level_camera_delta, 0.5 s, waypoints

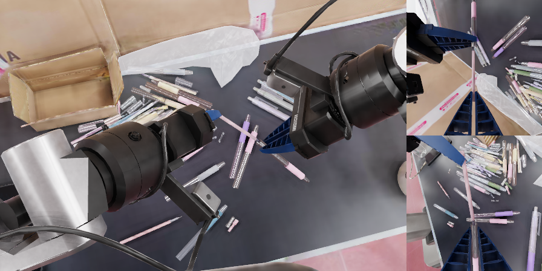R 101 730 196, -63 75 -20, 22 42 88, 9. L 13 672 224, 61 62 49, -63 76 -17, 4. Camera 822, 0 96 28, 100 0 0

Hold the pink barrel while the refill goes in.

R500500500500500500491 L509508497500500500496
